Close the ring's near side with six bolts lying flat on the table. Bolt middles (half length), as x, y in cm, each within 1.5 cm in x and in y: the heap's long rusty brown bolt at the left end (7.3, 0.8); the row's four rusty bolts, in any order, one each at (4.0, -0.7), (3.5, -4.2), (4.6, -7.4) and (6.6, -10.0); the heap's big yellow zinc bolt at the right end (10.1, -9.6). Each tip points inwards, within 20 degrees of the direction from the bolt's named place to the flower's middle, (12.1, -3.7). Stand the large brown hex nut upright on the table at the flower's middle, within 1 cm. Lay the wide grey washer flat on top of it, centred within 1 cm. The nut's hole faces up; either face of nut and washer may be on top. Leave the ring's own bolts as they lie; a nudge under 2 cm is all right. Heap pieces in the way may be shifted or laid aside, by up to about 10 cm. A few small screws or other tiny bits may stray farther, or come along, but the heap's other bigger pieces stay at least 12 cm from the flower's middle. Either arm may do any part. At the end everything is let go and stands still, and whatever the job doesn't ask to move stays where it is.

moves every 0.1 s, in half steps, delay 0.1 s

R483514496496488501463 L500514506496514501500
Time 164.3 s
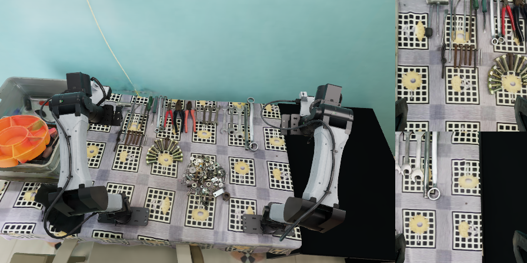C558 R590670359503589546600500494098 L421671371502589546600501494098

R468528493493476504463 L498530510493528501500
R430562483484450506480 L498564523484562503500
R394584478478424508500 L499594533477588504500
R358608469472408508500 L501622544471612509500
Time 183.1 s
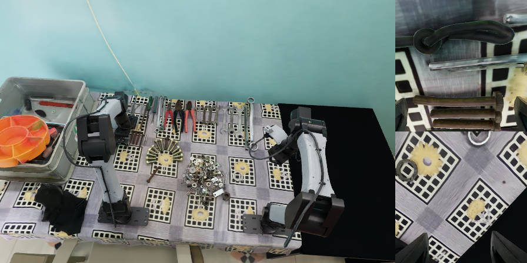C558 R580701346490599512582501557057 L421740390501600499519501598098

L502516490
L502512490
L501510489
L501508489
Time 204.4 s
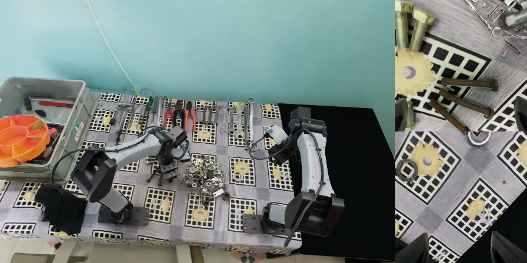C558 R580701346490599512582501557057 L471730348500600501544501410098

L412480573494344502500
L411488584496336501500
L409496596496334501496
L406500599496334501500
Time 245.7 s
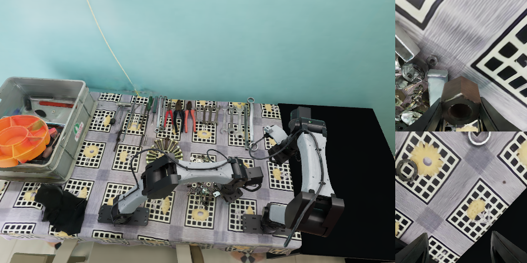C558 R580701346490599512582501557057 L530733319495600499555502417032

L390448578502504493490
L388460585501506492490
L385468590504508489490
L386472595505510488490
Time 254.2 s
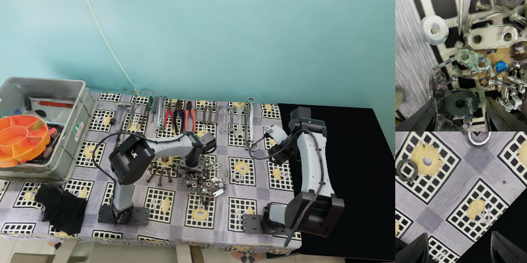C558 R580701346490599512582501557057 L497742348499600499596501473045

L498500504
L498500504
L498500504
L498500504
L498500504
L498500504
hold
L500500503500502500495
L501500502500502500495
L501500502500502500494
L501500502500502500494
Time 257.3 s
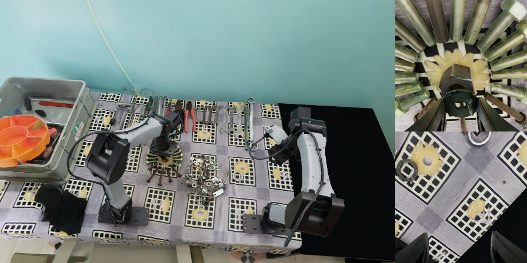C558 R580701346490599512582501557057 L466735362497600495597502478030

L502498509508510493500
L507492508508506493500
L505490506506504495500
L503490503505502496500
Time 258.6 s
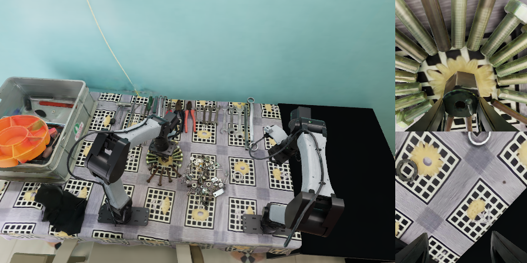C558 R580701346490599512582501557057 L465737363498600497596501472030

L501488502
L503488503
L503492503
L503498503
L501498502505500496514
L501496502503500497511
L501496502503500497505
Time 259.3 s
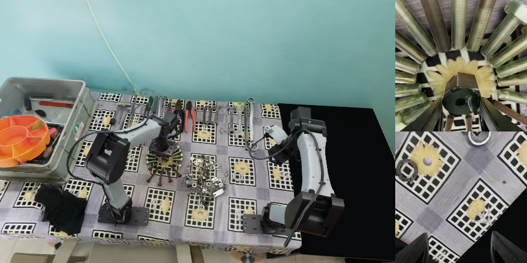C558 R580701346490599512582501557057 L465737363498600498596501472038

hold
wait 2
L500474500
L500452500
L500408497
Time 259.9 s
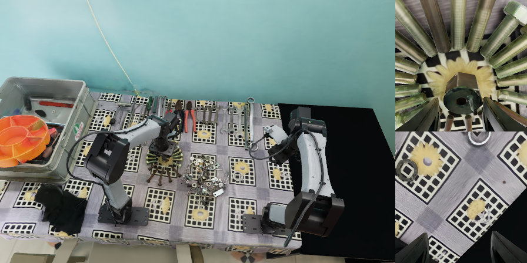C558 R580701346490599512582501557057 L465736363498600498596501472041

L502368496507500496500
L494354471518504493500
L481358440525506492500
L470402413529508494500
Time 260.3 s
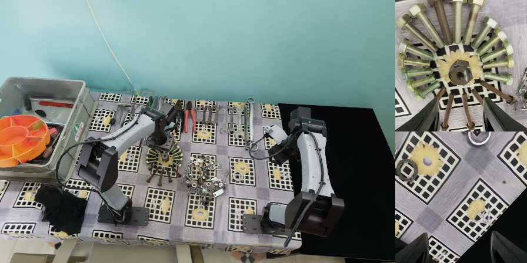C558 R580701346490599512582501557057 L466719363503600506596499472041

L469444405533508493500
L471484420526506496500
L480496446523502496500
L494496481516498497500
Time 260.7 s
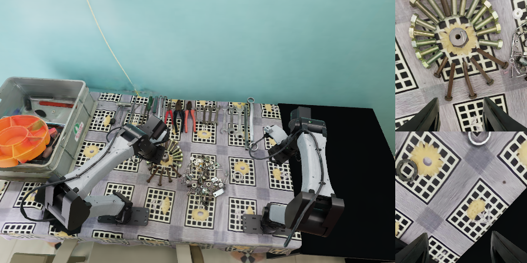C558 R580701346490599512582501557057 L460709348508597522594500465041

L502498499510496497500
L505494509507496496500
L506494510506496498500
L505494509506496498500
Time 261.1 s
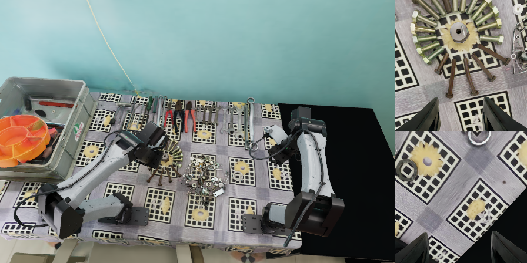C558 R580701346490599512582501557057 L459709346509596525593501464041

L505494506505496496500
L505494506
L505494506
L505494506
L505494506
L505494506
L504494505
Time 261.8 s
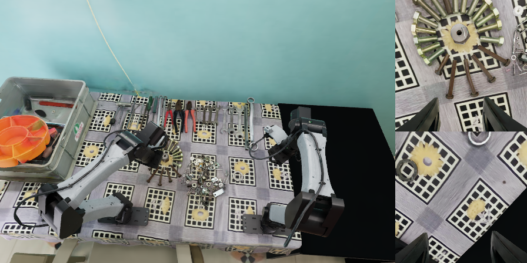C558 R580701346490599512582501557057 L460709346509596526594501465041

L503496503
L503496503
hold
hold
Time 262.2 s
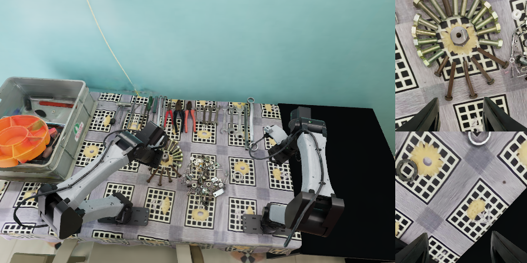C558 R580701346490599512582501557057 L460708346510596527594500466041

hold
hold
hold
hold
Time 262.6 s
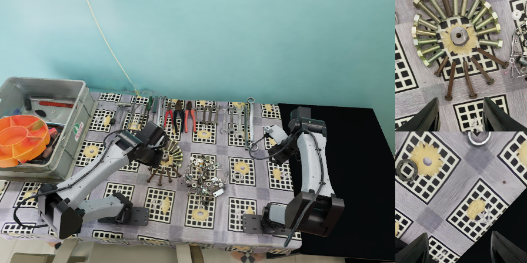C558 R580701346490599512582501557057 L460708346510596527594500466041

hold
hold
hold
hold
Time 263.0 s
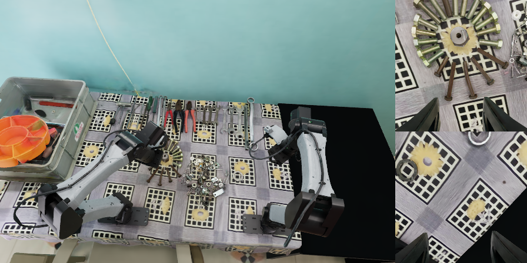C558 R580701346490599512582501557057 L460708346510596527594500466041

hold
hold
hold
hold
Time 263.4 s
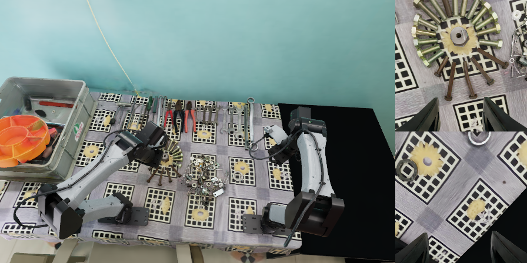C558 R580701346490599512582501557057 L460708346510596527594500466041

done
